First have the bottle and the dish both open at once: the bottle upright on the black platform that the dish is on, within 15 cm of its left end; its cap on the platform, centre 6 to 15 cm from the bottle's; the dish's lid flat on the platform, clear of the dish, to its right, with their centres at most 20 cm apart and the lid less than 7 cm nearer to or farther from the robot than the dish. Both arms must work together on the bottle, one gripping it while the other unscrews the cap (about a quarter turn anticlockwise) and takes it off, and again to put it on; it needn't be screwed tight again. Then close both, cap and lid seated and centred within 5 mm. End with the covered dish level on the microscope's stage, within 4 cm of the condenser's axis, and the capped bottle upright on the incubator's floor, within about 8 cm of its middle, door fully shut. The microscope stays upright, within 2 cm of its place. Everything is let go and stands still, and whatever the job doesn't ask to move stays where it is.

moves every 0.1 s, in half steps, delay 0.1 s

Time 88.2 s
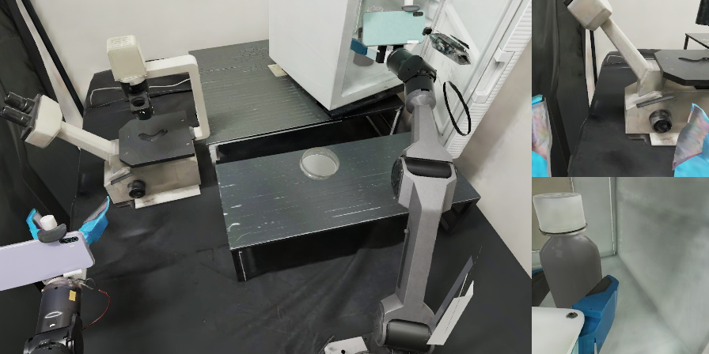C549 R570627489490523597599501510070 L398650358470508595595500530109

R508496500501502499516 L483476498507496501500
R508494500 L483476498507496501500
R510494501 L483476498507496501500
R508496500 L483476498507496501500
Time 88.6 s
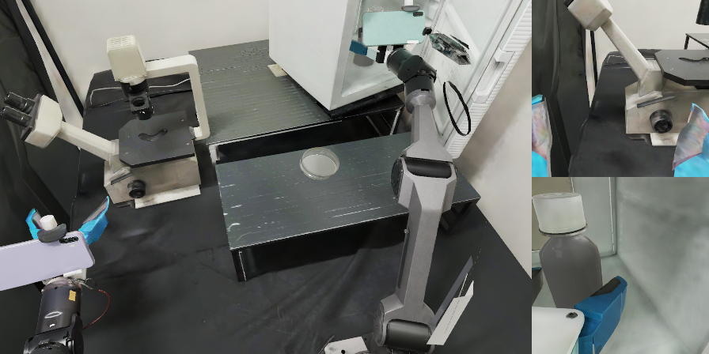C549 R570627489490523597600501510090 L398650358470508595595500530109

R508496500 L483476498507496501500
R508498500 L483476498506496503500
R508498500 L480476498507494504500
R508498500 L480476498507494504500
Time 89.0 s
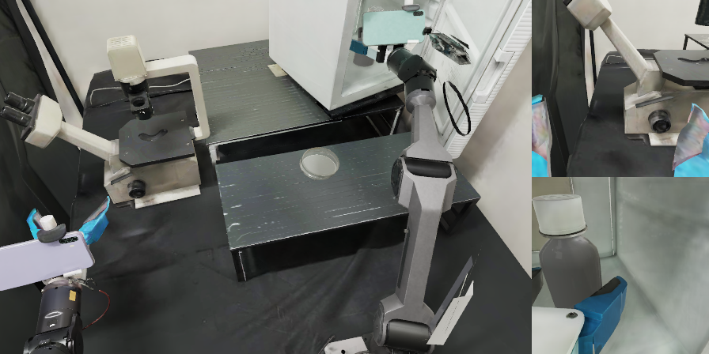C549 R570626489490523597600500510090 L398650358471508595596500530109

R508498500 L480476498507494504500
R508498500 L482476496507496501500
R508498500 L483476498507496501500
R507498498 L483476498507494501500
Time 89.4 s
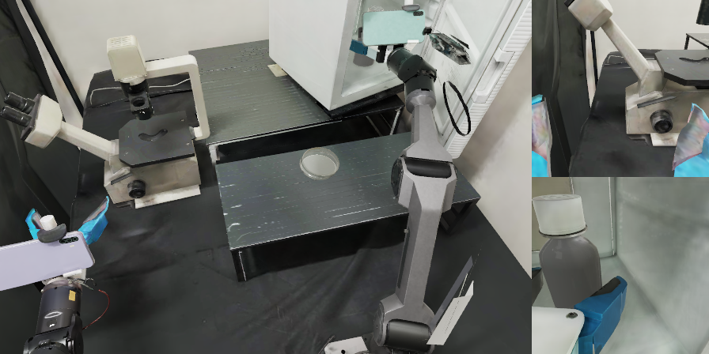C549 R570626489490523597600500510090 L398650358470508595595500530109

R508498500 L483476498507494501500
R508498500 L480476498506496503500
R507498498 L480476498507496501500
R507498498 L483476498507496501500
